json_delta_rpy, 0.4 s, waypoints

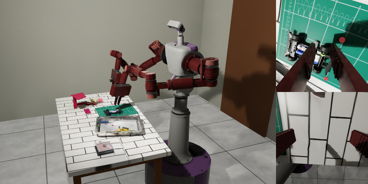R 416 -397 98, 17 0 -98, 0 -100 0, 92. L 464 -152 64, 24 -15 -96, -92 -35 -18, 23. Camera 956 1676 847, -32 -88 -34, -94 34 0

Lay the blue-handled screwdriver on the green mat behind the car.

{"right": {"position": {"x": 0.2, "y": 0.0, "z": 0.2}, "grip": 1.00}, "left": {"position": {"x": 150.3, "y": 167.9, "z": 1.6}, "rotation": {"roll": 0.4, "pitch": 10.3, "yaw": 50.0}}}
